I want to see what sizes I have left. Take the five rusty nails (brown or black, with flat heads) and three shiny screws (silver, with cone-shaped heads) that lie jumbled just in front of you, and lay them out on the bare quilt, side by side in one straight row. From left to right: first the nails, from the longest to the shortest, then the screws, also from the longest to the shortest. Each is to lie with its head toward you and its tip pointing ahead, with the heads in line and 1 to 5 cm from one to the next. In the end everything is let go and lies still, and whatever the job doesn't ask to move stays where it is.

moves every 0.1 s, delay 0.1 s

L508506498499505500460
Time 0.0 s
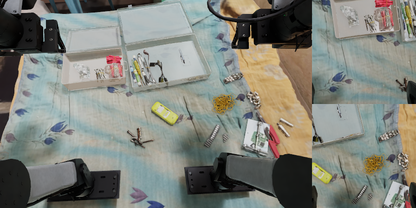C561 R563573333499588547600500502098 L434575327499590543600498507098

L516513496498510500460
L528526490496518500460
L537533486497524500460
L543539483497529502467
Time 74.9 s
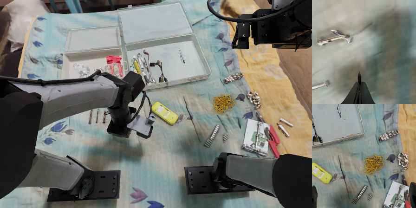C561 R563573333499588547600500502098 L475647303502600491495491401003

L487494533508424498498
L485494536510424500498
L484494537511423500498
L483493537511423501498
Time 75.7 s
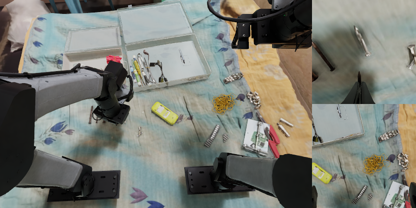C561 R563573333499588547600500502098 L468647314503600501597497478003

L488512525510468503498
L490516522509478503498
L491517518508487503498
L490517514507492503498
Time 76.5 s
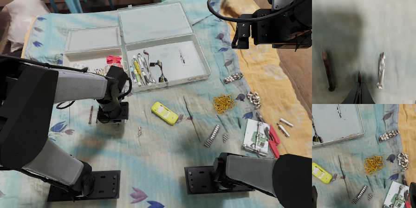C561 R563573333499588547600500502098 L467656317502600504600498504003

L494501510505499502498
L494500509505499502498
L494500509505499503498
L494500509505499503498
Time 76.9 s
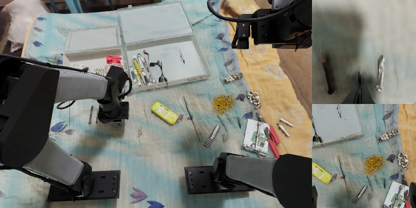C561 R563573333499588547600500502098 L467656317502600504600498504003

L493500509505499503498
L494500509505499503498
L494500509505499503498
L494500508505499503498
L494500508505499503498
L494499508505499502498
L493499508505499503498
L490499511505499503498
L487499514505498504498
L487499513505498504498
L489499513506499504498
L494498513506500503498
L496498512506501502498
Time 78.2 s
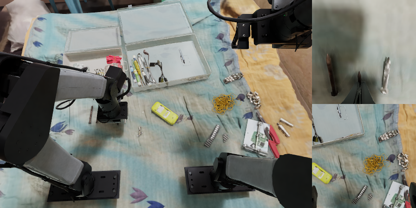C561 R563573333499588547600500502098 L466656318502600504600498506003

L495498512506501502498
L495498512506501502498
L495498512506501503498
L495498511506500503498
L495498511505500503498
L495498511505500502498
L495498511505500502498
L495497511506500502498
L495497511506500503498
L495497512506500503498
L495497512506500503498
L495498512505500502498
L495498511505500502498
L493494513506500503498
L491490515506500504498
L491492515506500504498
L492494516507500504498
L494497514506500503498
L495498512505500502498
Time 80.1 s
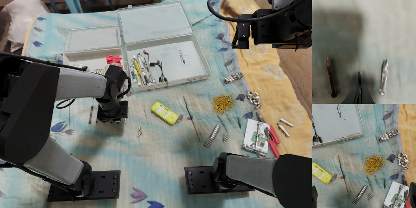C561 R563573333499588547600500502098 L466656318502600504600498506003

L495498511505500502498
L495498511505500502498
L495497512506500503498
L494497512506500503498
L494497512505500503498
L495497512505500502498
L495497512505500502498
L495497512506500502498
L495497512506500503498
L495497512506500503498
L495497512506500503498
L495497512506500502498
L495497512506500502498
L494496514506500502498
L494495515506500502498
L494496516506500503498
L494496517506500503498
L494496516506500503498
L494496515506500502498
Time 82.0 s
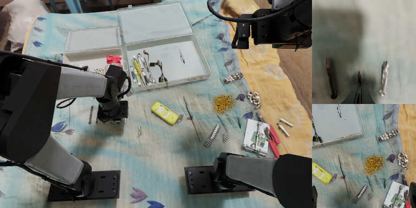C561 R563573333499588547600500502098 L466656319502600503600498506003

L494496515506500502498
L494496515506500502498
L494496515506500502498
L494496515506500503498
L494496515506500503498
L494495515506500503498
L494495514506500502498
L495495514506500502498
L494496514506500502498
L494496514506500503498
L494496514506500503498
R492506498499491500460 L494496514506500503514
R483512496498483500460 L494496514506500502512
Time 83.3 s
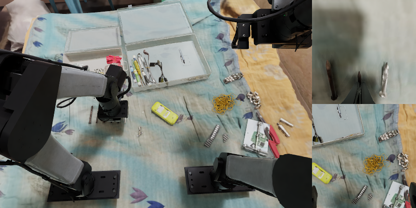C561 R563573333499589547600500503081 L466657319502600503600498505005

R469527491496468500460 L495486516507500502508
R458536488495456499461 L496477517507500502500
R448544484495443498470 L496468515506500502500
R443548484495435497489 L494463511506500502500
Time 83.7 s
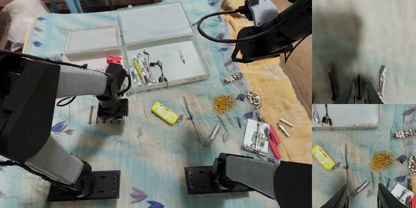C561 R553585329485592535593501537021 L467653322502600506600498505014

R440551483497431495500 L486461505504501502500
R440552482498429494500 L477463501503501502500
R443554483498429492500 L460474495500501502500
R448556485499430489500 L449485490499502502500
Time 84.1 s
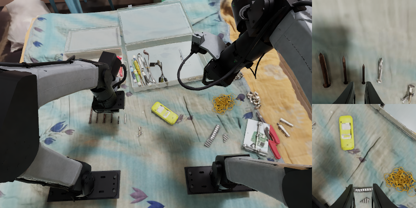C561 R536600323474595516555501584021 L463645323502600508600497506014

R449557485501431489500 L438492491498503502500
R450558484503431489500 L434496493497505501500
R451554483504431489500 L433491492497507501500
R453551482505431489500 L433484492498509501500
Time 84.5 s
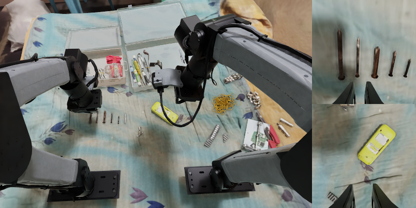C561 R516620316481598495477500597021 L441642320502600503599498512014

R454534482507432489500 L434475494499510500500
R455518482508432490500 L433470493498510500500
R457508486509436492500 L432468490496509501500
R457502491510440494500 L431468487495509502500
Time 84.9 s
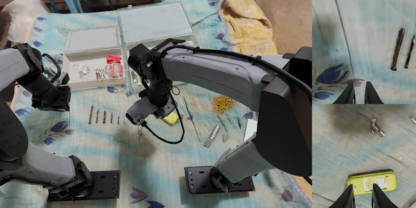C561 R498629309495600494419499559021 L417634319502600503599498511014

R468517494509452495500 L437471486494509502500
R477533494507461495500 L442473485494509502500
R490545497504474495500 L456479487495508501500
R498551497502483495500 L466483488496507501500
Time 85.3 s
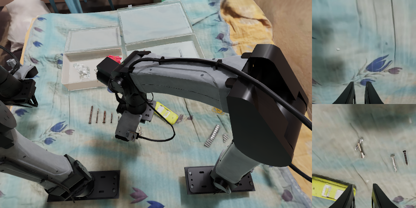C561 R488635307497600501402497520021 L397625318501600501600499508014

R503544497501490496500 L481492492497505501500
R503535498501494497500 L490499495498503500500
R502525498500496498500 L495501497
R503520497500497497500 L495500497
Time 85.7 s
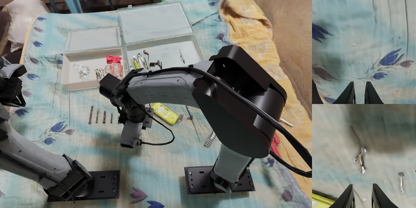C561 R488646308498600502401498514021 L394624317502600499600498505014

R506516494498498496500 L495498498
R508514493497500496500 L494497498
R509511492496500496500 L494497498
R509510491496499496500 L494497498
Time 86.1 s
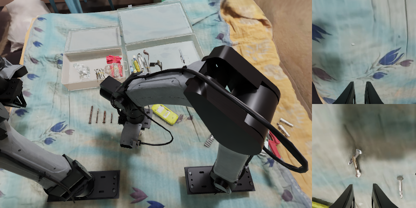C561 R487649308497600503401496514021 L394624316503600499600497504014

R510509491496499495500 L494497498
R510508491496499495500 L494497498
R510508491496500495500 L495497499
R510508491496500495500 L496498499
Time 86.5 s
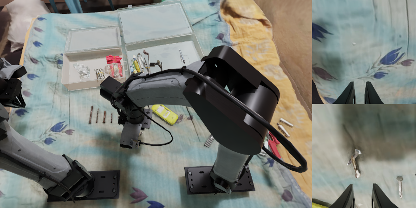C561 R486649308496600503401496514021 L393624316502600499600498504014

R510508491496499495500 L498499500
R510508491496499495500 L498499499
R510508491496499495500 L498499499
R510508491496500495500 L498499499
R510508491496500495500 L498499499
R510508491496499495500 L498499499
R510508491496499495500
R510508491496499495500
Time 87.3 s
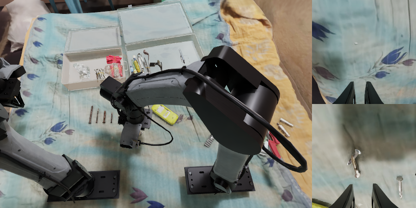C561 R486649308496600503401496514021 L392624316502600499600499504014

R510508491496500495500
R510508491496500495500
R514514483493500494500
R517519476491500493500
R517523477491500493500
R513523481493500494500
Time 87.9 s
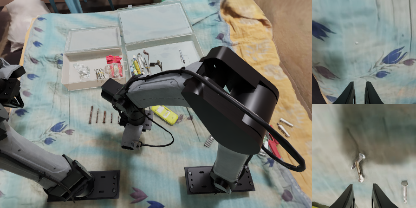C561 R489652306499600500401499514021 L392624316501600498600499504014

R510519488495500495500
R510515492496501495500
R510511492497501495500
R510509491497501495500
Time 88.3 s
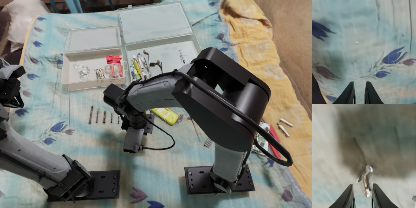C561 R489655305500600500401500514021 L392624316501600498600499504014

R511508491496501495500
R511507491496500495500
R511507491496500495500
R511507491496500495500
R511507490496500495500
R511507490496500495500
R512507490496500495500
R512507490496500494500
R512507490496500494500
R511507491496500495500
R511507491496500495500
R510509490496506494500
R508511490496512494500
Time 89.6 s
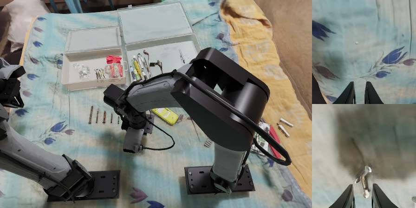C561 R489656306499600500401499515021 L392624316501600498600499504014

R508514490496512494500
R508514491497508495500
R508513492497504496500
R509511492497501496500
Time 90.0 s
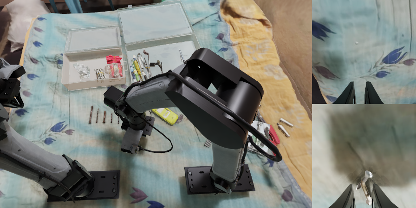C561 R488658306500600499403500524021 L392624316501600498600499504014

R511510491497500495500
R512509490496500495500
R512508490496500494500
R512508490496500494500
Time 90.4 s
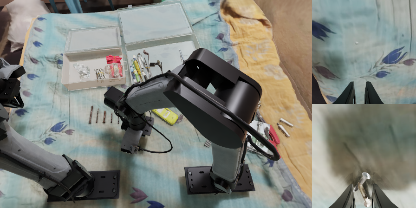C561 R488659306499600500403499524021 L392624316501600498600499504014

R512507491496500494500
R511507491496500495500
R511506491496500495500
R511506491496500495500
R511506491496500495500
R511506491496500495500
R511506491496500495500
R511506491497500495500
